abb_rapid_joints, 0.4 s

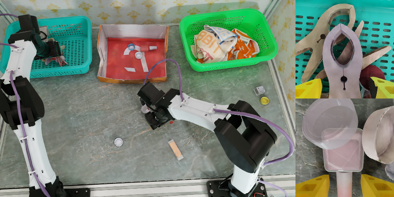R joints 43 111 68 -38 0 12, 271 -48 13, 12 11 -99, 52 -85 -3, 36. L joints 13 148 133 -48 0 -1, 594 399 40, 43 7 -90, 17 -99 0, 54. Camera 1 -2 858, 39 -1 -92, -6 -100 -1
T_ROB_R: MoveAbsJ [42.9,110.5,68.3,-38.2,0.5,12.2], vmax, fine, tool0;
T_ROB_R: g_MoveTo 35.9;
T_ROB_L: MoveAbsJ [12.7,148.2,132.6,-48.3,0.0,-0.9], vmax, fine, tool0;
T_ROB_L: g_MoveTo 53.5;

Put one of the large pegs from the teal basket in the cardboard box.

T_ROB_R: MoveAbsJ [43.0,110.3,67.5,-37.9,0.6,12.2], vmax, fine, tool0;
T_ROB_R: g_MoveTo 36.4;
T_ROB_L: MoveAbsJ [12.7,148.2,133.2,-48.5,-0.2,-0.7], vmax, fine, tool0;
T_ROB_L: g_MoveTo 54.4;
